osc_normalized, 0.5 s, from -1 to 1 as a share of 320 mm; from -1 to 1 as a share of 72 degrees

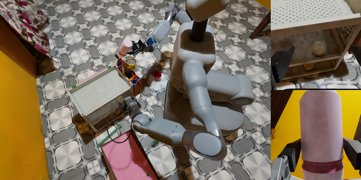R 404 -3 637, 50 71 49, 60 -70 39, 63. L 365 250 398, 50 -67 -56, -80 -60 0, 87. Camera 208 707 1366, 9 -49 -87, -98 -18 0

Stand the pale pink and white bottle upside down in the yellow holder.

[-0.093, -0.037, -0.062, 0.113, 0.279, 0.041, 0.56, 0.000, 0.000, 0.000, 0.000, 0.000, 0.000, -0.73]
